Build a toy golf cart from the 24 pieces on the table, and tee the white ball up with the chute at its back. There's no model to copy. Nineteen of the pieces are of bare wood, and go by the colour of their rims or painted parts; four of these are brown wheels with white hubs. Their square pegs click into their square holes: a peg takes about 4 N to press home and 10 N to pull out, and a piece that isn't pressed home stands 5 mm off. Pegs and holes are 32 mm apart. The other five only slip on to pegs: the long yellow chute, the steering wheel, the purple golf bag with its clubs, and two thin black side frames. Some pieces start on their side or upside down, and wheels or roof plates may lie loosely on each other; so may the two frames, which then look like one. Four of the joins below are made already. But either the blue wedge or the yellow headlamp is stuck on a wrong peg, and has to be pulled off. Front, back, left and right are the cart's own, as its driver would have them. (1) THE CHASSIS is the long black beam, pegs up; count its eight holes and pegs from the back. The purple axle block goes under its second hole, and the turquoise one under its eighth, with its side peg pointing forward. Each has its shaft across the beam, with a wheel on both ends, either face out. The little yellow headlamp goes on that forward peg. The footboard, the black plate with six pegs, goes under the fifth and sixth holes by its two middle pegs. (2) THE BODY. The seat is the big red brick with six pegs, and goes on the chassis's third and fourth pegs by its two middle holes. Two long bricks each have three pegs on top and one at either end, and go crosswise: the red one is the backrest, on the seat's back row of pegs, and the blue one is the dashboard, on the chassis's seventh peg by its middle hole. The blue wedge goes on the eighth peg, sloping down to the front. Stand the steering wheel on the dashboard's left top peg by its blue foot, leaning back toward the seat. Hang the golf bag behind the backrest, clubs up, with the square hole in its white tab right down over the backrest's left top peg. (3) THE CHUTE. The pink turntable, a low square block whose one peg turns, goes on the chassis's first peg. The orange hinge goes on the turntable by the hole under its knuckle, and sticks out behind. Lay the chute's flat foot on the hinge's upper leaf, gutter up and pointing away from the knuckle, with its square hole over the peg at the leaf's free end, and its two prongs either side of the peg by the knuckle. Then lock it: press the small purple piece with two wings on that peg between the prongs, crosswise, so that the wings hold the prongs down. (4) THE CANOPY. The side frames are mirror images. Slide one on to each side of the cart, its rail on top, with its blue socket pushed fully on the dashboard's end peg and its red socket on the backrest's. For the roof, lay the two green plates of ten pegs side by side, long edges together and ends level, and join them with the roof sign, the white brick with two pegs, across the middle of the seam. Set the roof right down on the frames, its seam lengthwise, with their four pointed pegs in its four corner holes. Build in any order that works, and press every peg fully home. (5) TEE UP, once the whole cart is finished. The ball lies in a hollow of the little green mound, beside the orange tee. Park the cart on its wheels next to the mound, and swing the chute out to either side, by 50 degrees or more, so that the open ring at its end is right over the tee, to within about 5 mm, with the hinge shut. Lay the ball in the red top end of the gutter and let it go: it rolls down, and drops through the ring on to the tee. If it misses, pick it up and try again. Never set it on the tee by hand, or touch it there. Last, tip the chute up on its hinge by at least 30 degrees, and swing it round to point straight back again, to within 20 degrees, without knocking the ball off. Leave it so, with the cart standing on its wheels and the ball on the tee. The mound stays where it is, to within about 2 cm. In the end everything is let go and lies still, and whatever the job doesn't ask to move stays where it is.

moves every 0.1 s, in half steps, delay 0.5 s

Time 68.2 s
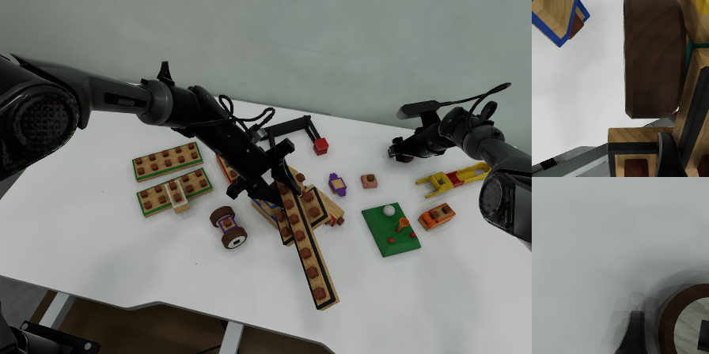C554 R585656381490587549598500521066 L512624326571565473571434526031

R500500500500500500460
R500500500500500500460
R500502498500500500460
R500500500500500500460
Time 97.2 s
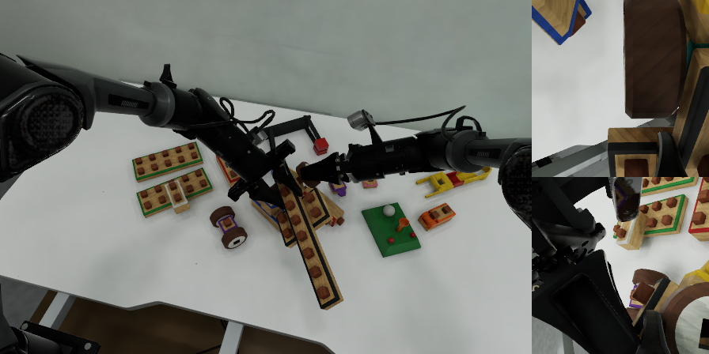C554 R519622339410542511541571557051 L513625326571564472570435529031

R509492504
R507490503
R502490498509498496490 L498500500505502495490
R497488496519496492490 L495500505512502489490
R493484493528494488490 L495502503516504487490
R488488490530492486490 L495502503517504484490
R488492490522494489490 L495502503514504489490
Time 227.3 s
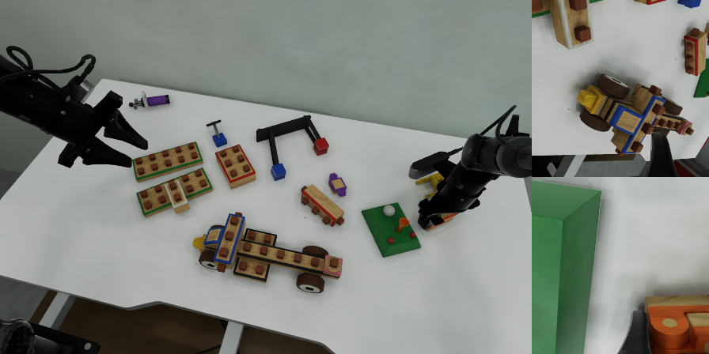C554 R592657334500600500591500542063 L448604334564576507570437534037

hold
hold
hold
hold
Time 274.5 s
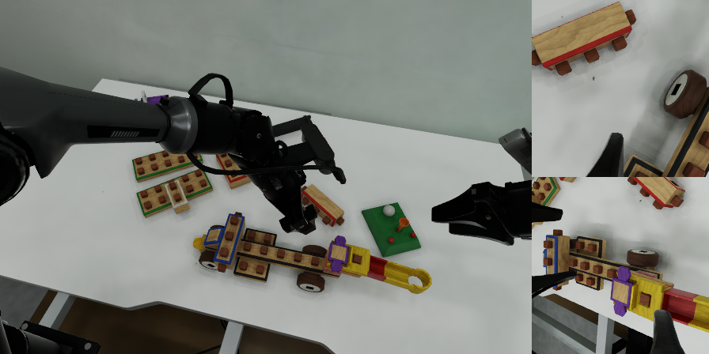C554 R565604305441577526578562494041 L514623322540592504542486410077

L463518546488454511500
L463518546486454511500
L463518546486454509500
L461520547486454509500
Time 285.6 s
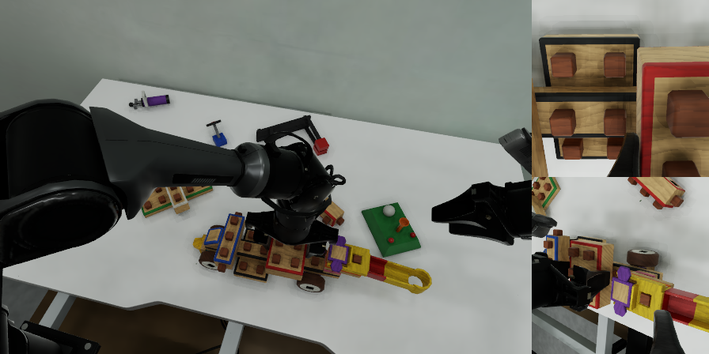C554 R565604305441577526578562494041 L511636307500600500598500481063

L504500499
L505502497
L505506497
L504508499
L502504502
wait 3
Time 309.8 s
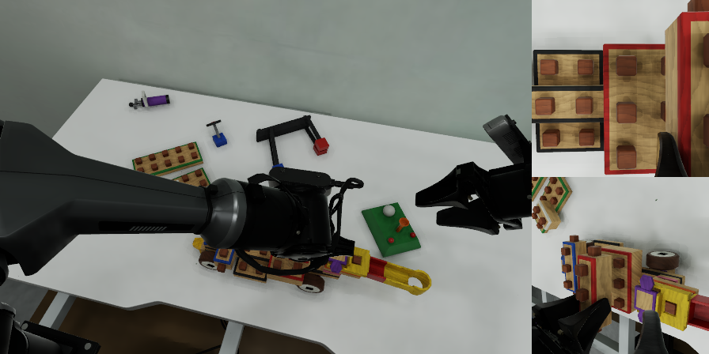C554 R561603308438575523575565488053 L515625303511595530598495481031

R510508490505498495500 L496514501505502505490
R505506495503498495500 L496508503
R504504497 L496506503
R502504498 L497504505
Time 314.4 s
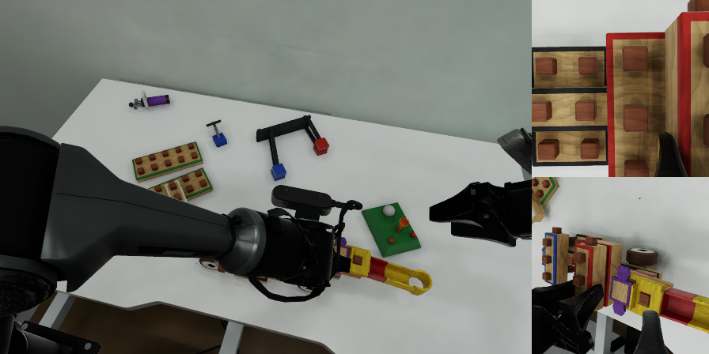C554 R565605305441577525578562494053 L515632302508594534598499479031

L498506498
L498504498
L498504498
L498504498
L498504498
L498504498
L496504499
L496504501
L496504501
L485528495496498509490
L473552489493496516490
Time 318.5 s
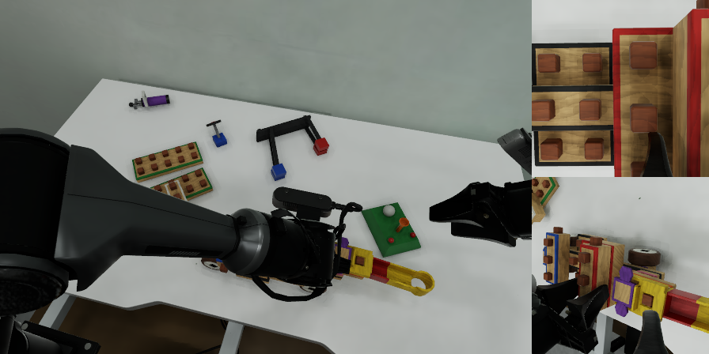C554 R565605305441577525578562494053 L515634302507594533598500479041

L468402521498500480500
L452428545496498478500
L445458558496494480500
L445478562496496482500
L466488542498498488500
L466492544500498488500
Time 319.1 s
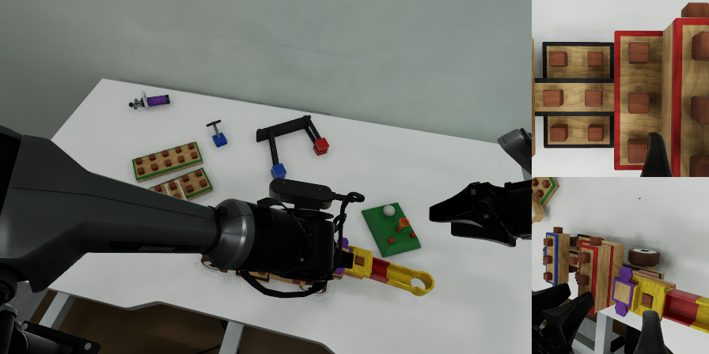C554 R565605305441577525578562494053 L513621302512594532598494481041

L461494551501496485500
L453494561503496483500
L464496544503498487500
L466496546505496487500
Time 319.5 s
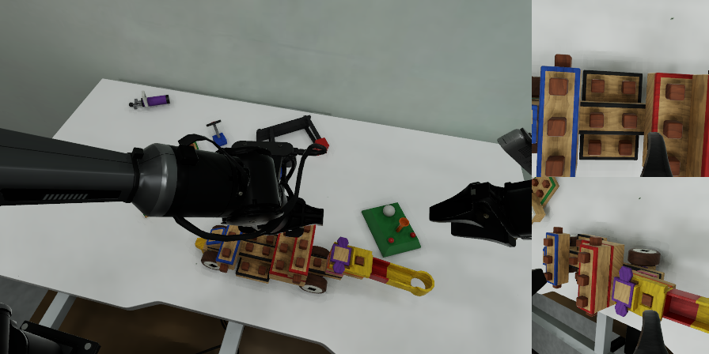C554 R565605305441577525578562494053 L504615313518593531598485487041

L462498553507494486500
L454498563509492484500
L465498546508496488500
L465498546508496490500
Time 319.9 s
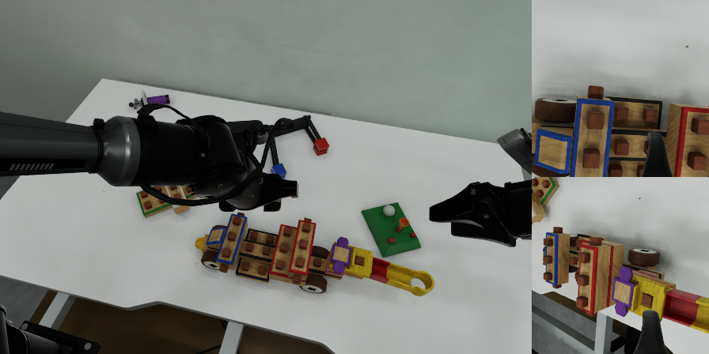C554 R565605305441577525578562494053 L496615321523592532597478492041

L460498553510494490500
L452500563514492489500
L465498548513494491500
L465500548513494493500
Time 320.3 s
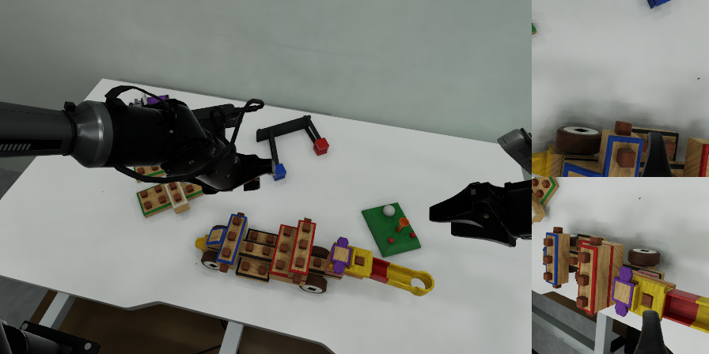C554 R565605305441577525578562494053 L489615330528589536596471497041

L458502555515494493500
L450504565517492494500
L463506548512494498500
L463512546512494498500
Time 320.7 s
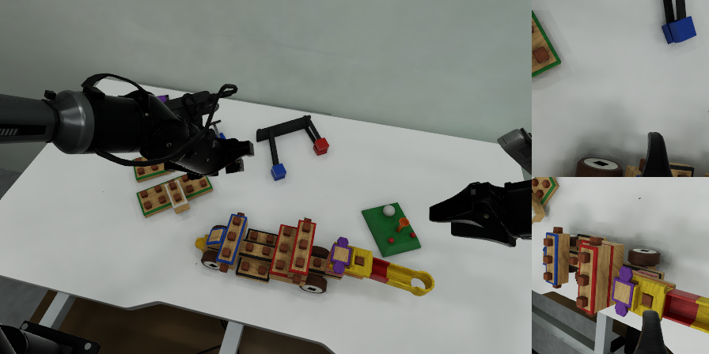C554 R565605305441577525578562494053 L482615339530586542594467501041

L456514554514492499500
L448514564518492500500
L461512547515494501500
L461512547515496503500
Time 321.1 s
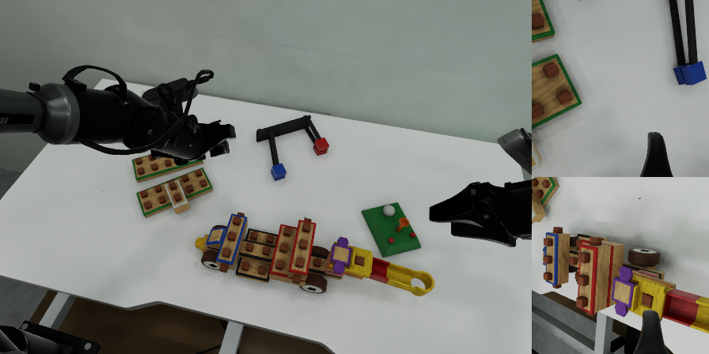C554 R565605305441577525578562494053 L474615348530582549593464503041

L456514554517496505500
L450516563520494506500
L461508551518496507500
L462506555518496507500
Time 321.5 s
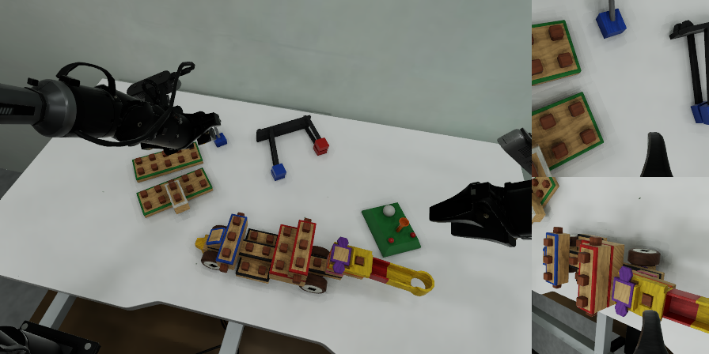C554 R565605305441577525578562494053 L467616357528578557592462508041

L456506562520494508500
L449510572522492510500
L460506555518494509500
L458506554518492509500
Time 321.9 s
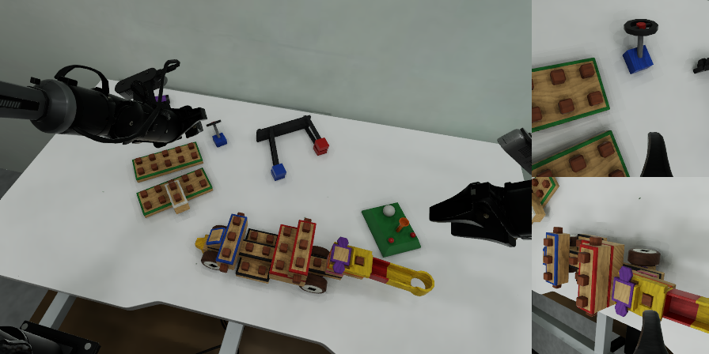C554 R565605305441577525578562494053 L460619365524574563593464508041

L453508561521492512500
L445512570523490514500
L457508552518494511500
L456508552517494513500
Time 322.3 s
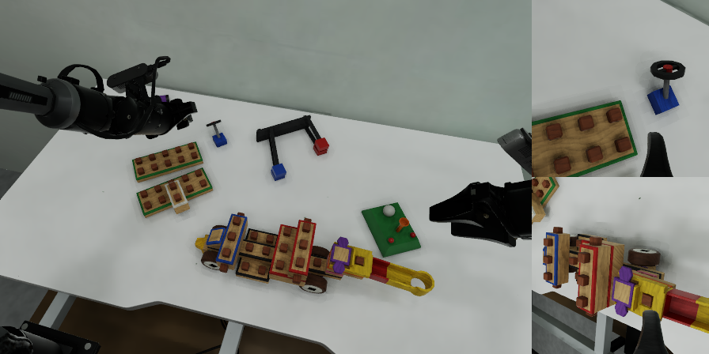C554 R565605305441577525578562494053 L453621373519570569594466509041

L453510559520492516500
L445514568522490520500
L455510550517492515500
L453512550518492517500
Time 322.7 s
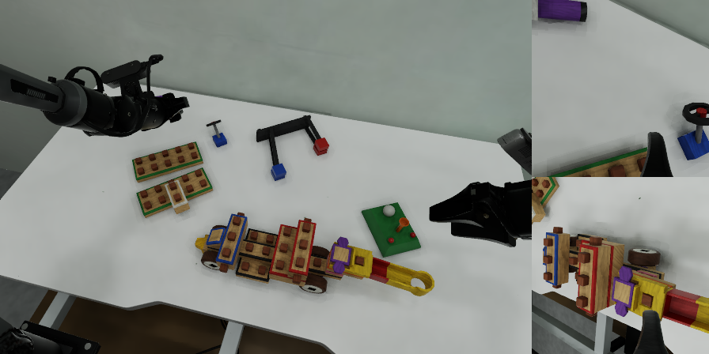C554 R565605305441577525578562494053 L445624383511564576595471511041

L450514557518492519500
L442520565521490522500
L455512548516492517500
L456516546516490519500
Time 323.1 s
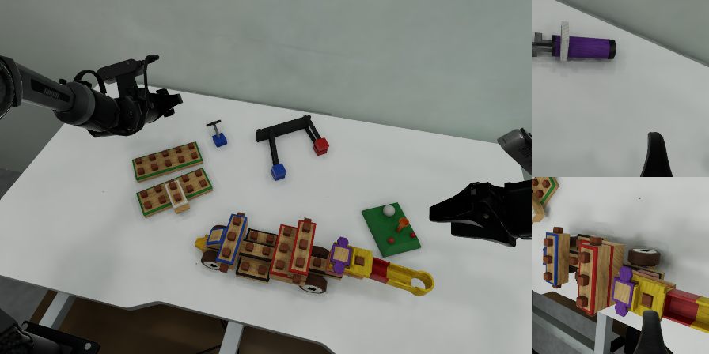C554 R565605305441577525578562494053 L439627391504559581596476513041

L453522550519488521500
L448526556519488523500
L455520542516490519500
L464520532511492516500
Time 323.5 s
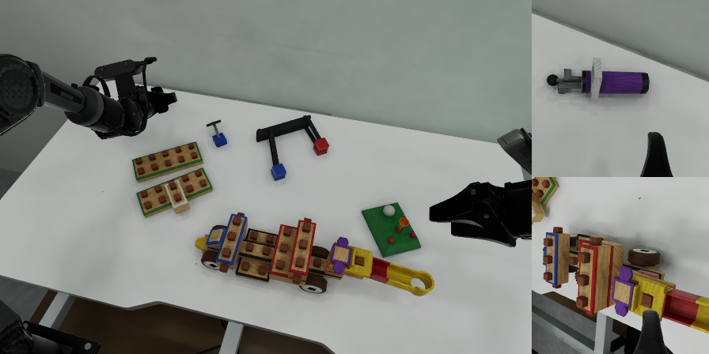C554 R565605305441577525578562494053 L431631399495552585597484516041

L471522526511494514500
L476522523509494513500
L479520517506494511500
L482516514506496509500
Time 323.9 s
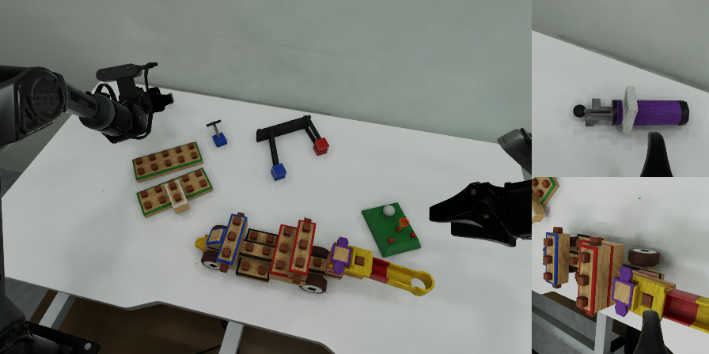C554 R565605305441577525578562494053 L425636407486545588598492520041

L482510512506496509500
L484508511506496509500
L486508511506496509500
L486508509506498507500
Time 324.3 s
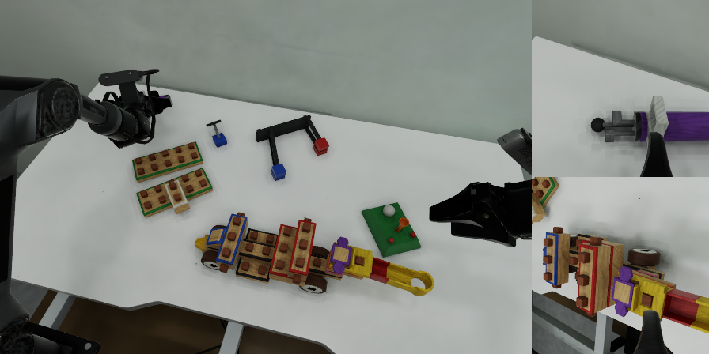C554 R565605305441577525578562494053 L422641410481542589597496522041

L486506509506498507500
L487502507506498507500
L491496504505498505500
L495494503505500505500
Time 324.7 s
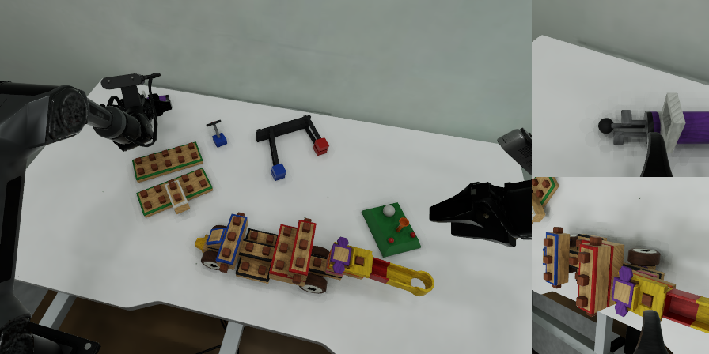C554 R565605305441577525578562494053 L420644412479540589597499524041

L495494503505500505500
L495492503
L495494503
L496494501
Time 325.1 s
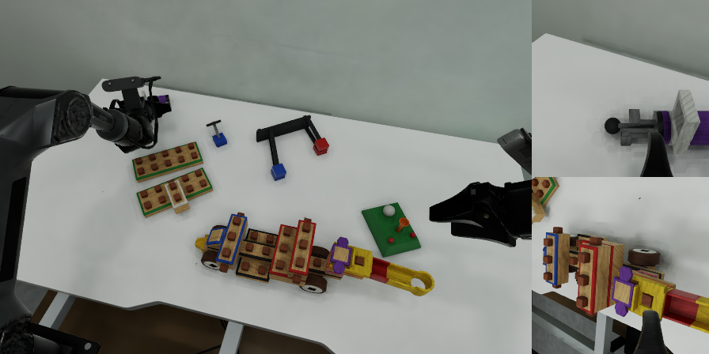C554 R565605305441577525578562494053 L419646413478539589597499524041

hold
hold
hold
hold
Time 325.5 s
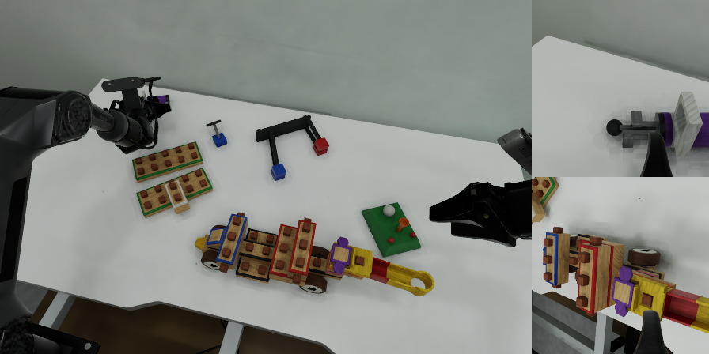C554 R565605305441577525578562494053 L418645413477538590597500525041

hold
L500508512498500500480
L499514523498500500480
L499516525498500500490
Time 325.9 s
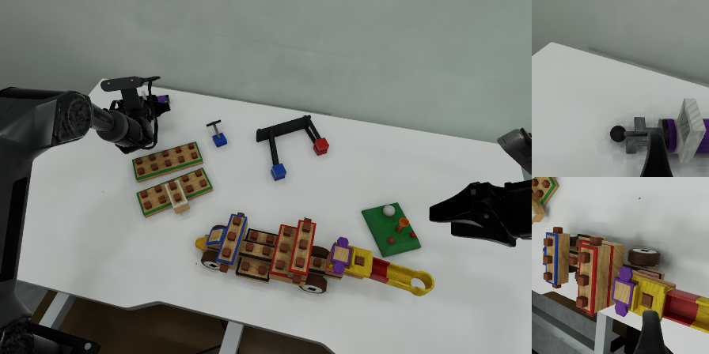C554 R565605305441577525578562494053 L418645413476537590597500525041

L496516521
L495514517
L495512517
L495510517
L495512515
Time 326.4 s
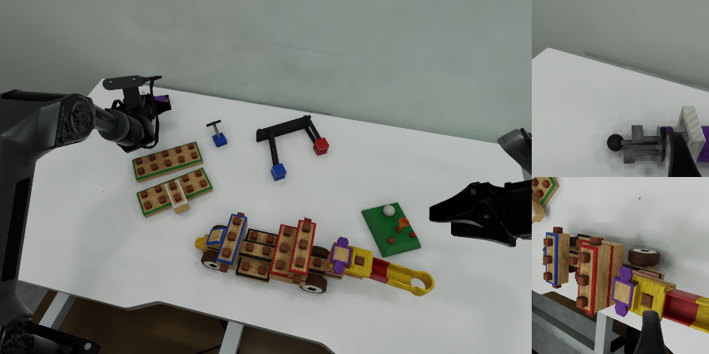C554 R565605305441577525578562494053 L418646416477536591597502524022

L495512515
L496510511
L499508504
L500506502
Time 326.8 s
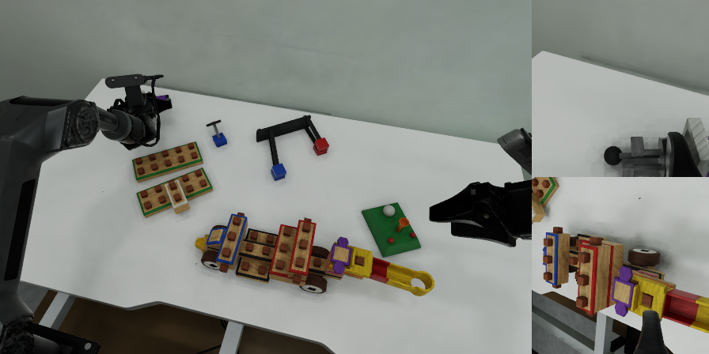C554 R565605305441577525578562494053 L417647420477536590597503524022

L500504500
L500504500
L500506500
hold
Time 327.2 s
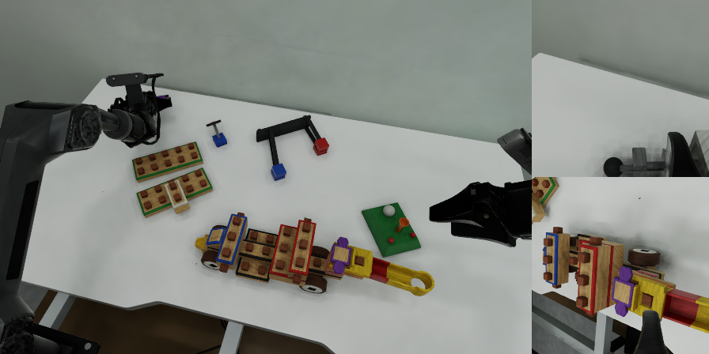C554 R565605305441577525578562494053 L417648421477536590597503524022

hold
hold
L500500500500500500478
L500500500500500500478
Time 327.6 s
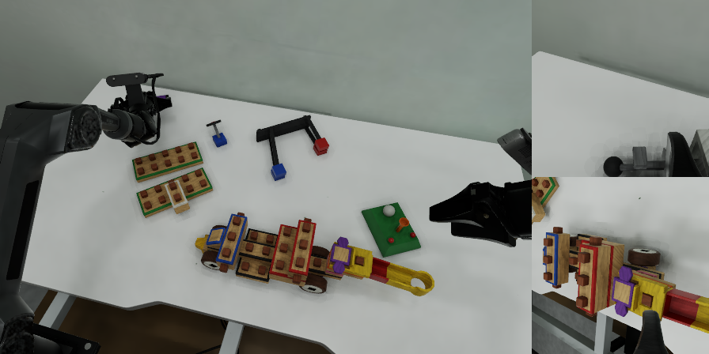C554 R565605305441577525578562494053 L417648421477537590597502524022

L500500500500500500492
L500500500500500500494
L500500500500500500494
L500500500500500500494
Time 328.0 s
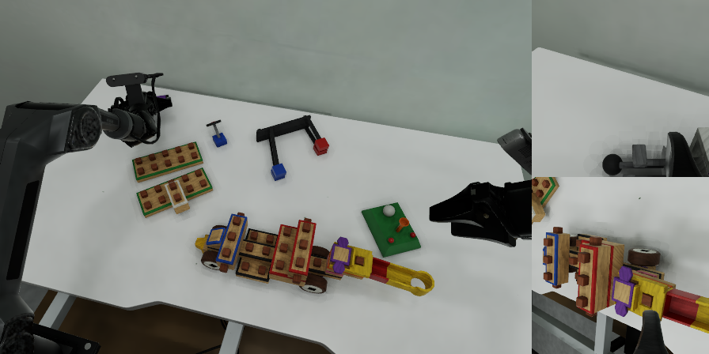C554 R565605305441577525578562494053 L417649421477537590597502524008

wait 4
R498494500507496493486 L502470498
R496488503511494483486 L502440498
R496490503509494486493 L502444498
R495492503511490482500 L516432489502500487494
R495494503511488475500 L530430476497498476494
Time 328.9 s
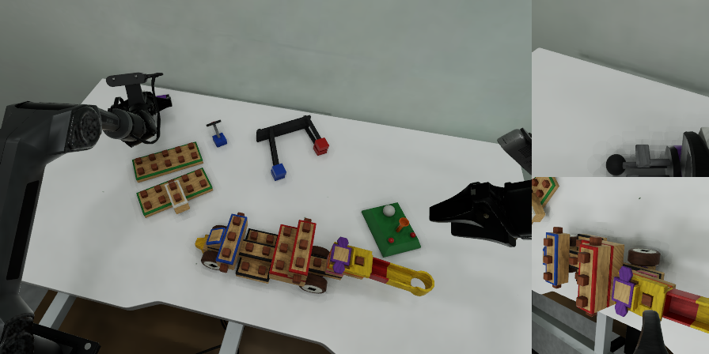C554 R565605305441577525578562494053 L417649421477537590597502524006

R495496503513486475500 L535438470496498472494
R495496505514484471500 L546442464495498466494
R493496506517482466500 L558448455492498461494
R491496508521480463500 L565456448488496453494
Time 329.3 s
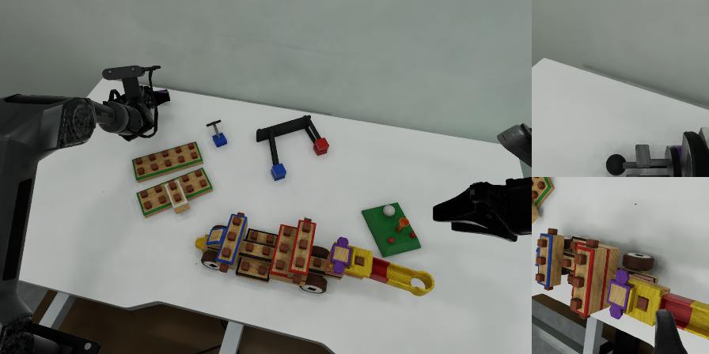C554 R565603305446580527583556500040 L417642421477538589597501525006

R492496510521478461500 L566460446486496452494
R492496510521478463500 L566464446486494452494
R492496510523478463500 L564468444486494452494
R490496512525478464500 L564472444486494452494
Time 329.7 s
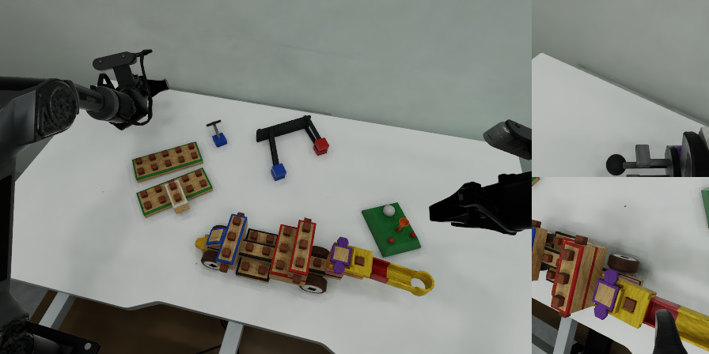C554 R563602306458586530591539515040 L423632414483547587594482528007

R490494512526478466500 L566474442484494452494
R491494514528476466500 L566476442484492452494
R489494515528476466500 L566476442482492453494
R489494515528476468500 L566476442482492453494
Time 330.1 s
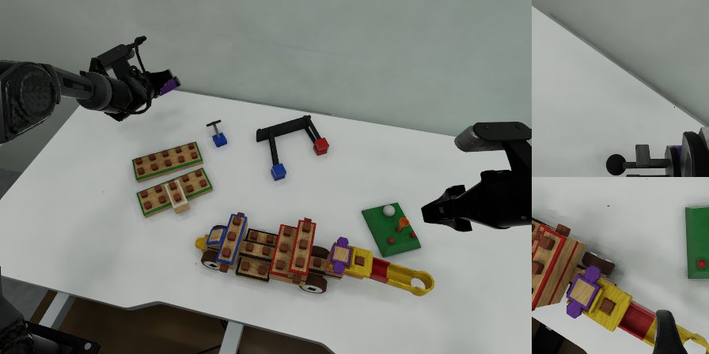C554 R561601307470589535593520530040 L432628406492556582587463534007

R487492517528474470500 L566478442481492455494
R487492517531474471500 L565480440481492455494
R485492517531472471500 L565482440479492455494
R483492518533472473500 L565482440477492456494
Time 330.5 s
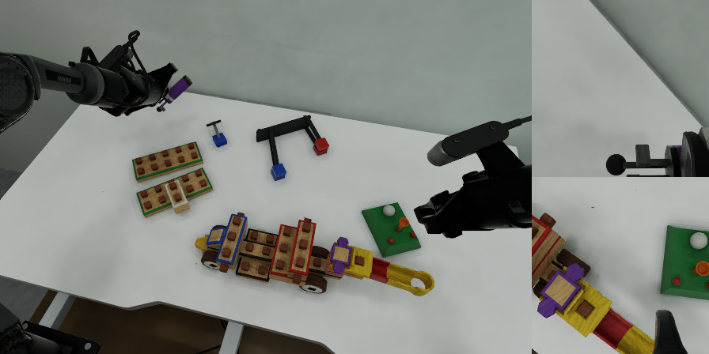C554 R559601308481588544590497544040 L441624398504564577572445542007

R481490518533470473500 L563484440477492456494
R479490519534470475500 L563484440475492456494
R479488519534470477500 L565484438475494458494
R477488517534468479500 L565484438473494459494
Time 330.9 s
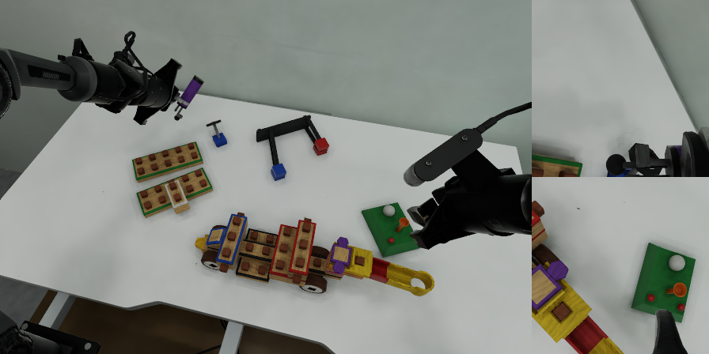C554 R557601310489583555577472557040 L452621388518570569552434554007

R473488518533466481500 L565484438473494459494
R471488518533464483500 L564484436469492459494
R469488517534464485500 L564486436469492459494
R467490517534462485500 L564486436467494460494
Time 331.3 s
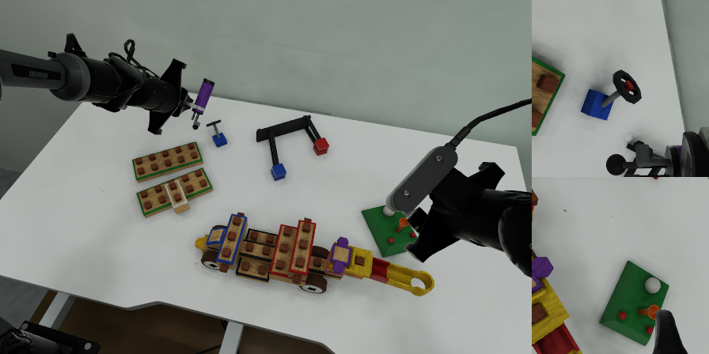C554 R555601312490574567561452563040 L461619379531573561532432566007

R465494517532460487500 L564488436468496462494
R464498515529458490500 L564486436466494462494
R464500515527458492500 L562486434464494464494
R462500514524456499500 L562486434462496465494
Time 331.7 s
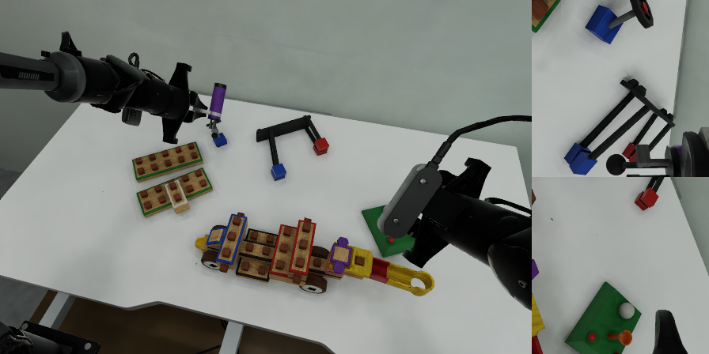C554 R552599313485564575546437563040 L469617371542574553515437576007

R462500512523454503500 L562486434462496465494
R459502510520454508500 L562486434460498465494
R459504508517452511500 L562486432459498468494
R461504508513452514500 L562486432457498470494
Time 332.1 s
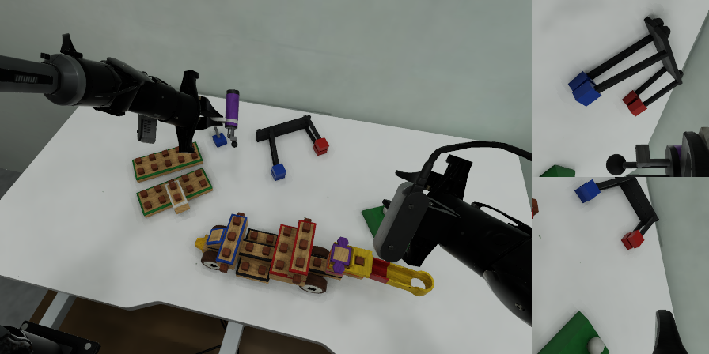C554 R546599316471553580525424560040 L479615363555572542500450587007

R464498512512452518500 L562490432457498470494
R463500510508452521500 L560492433455500470494
R467502507505452524500 L560496433453500471494
R455512517502460520500 L557498431452502473494
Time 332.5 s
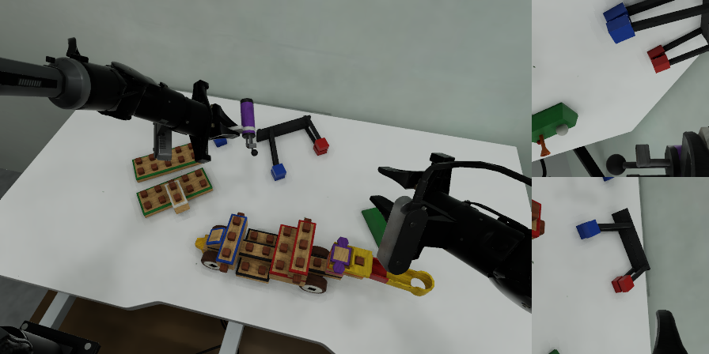C554 R541600318448543574510417555040 L489613353568568528488472595007

R441522529500470518500 L557498431450502476494
R456518523498482513500 L557496431450504477494
R472508512500490508500 L556494433450504477494
R489496506501496506500 L539494451464504485494
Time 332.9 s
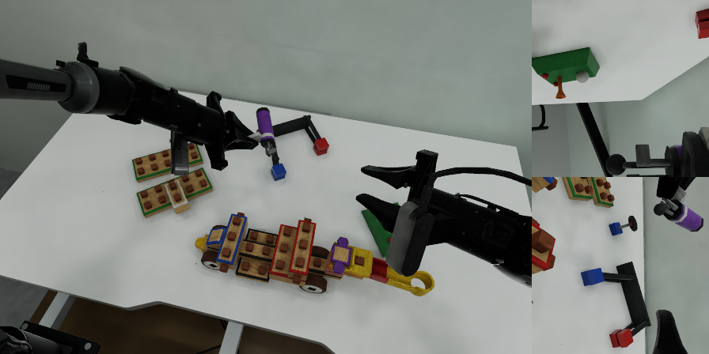C554 R536601319429535561504415553040 L497611345577562517484493598007

R493494504 L536492458469504486494
R493494504 L537492460469504486494
R493496504 L537492460469504486494
R495496503 L528492468477504488494
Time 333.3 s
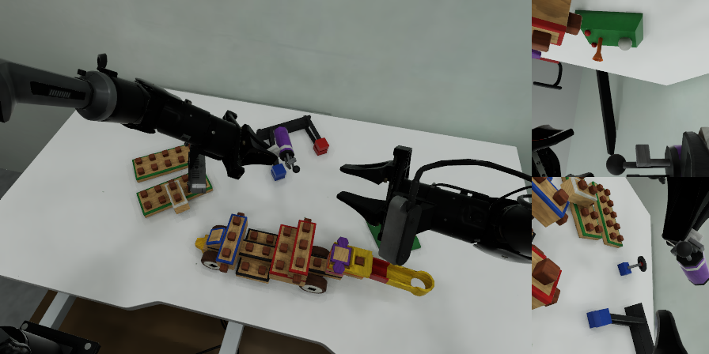C554 R530605322420531552503416554040 L506611336584554502485520597007

R496498501 L523492471480504490494
L521492473482504491494
L523492473482504491494
L521492475482504493494
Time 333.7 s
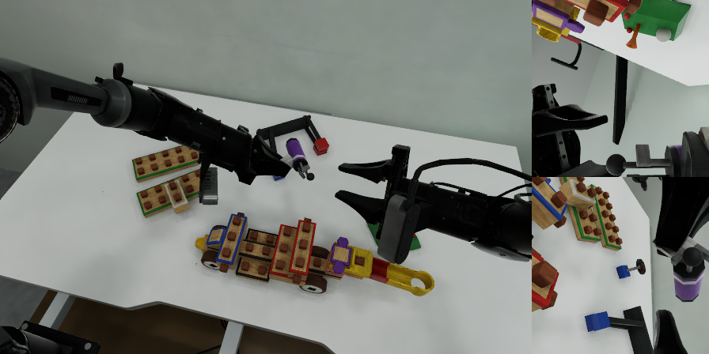C554 R529604323419530551503416554040 L511611331587548493487536592007

L520492476482504493494
L520492476484504493494
L520492476484504491494
L516494480486504493494
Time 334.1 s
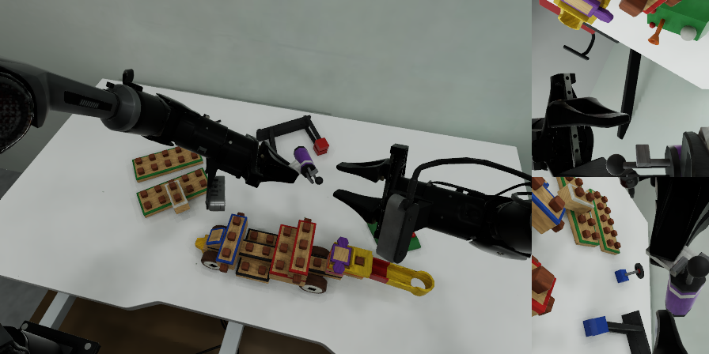C554 R529604323419529551503416553040 L514611328589544488489545589007

L511494483491504496494
L508494488493502497494
L506494489495502497494
L506494489495502497494
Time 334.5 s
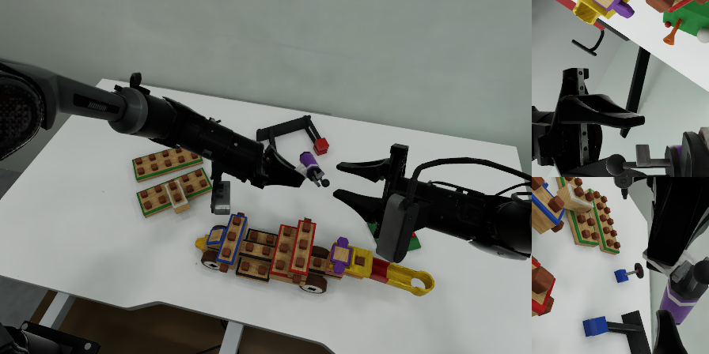C554 R529604323419529551504416553040 L516610326590542485491550586007

L506494489495502497494
L504494489
L503496493
L501498496
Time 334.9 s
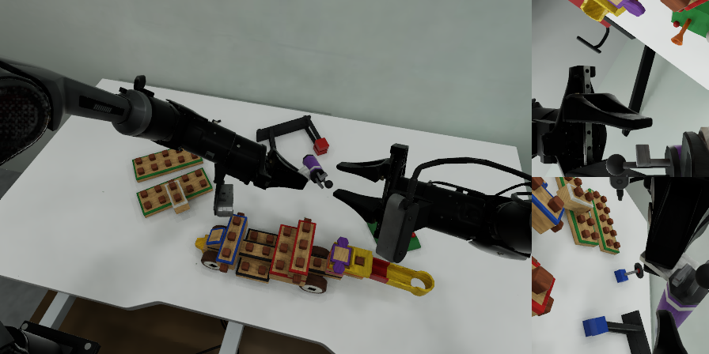C554 R529604323419529551504416554040 L516610325590541484491552585007

hold
hold
hold
R489504508498500500500
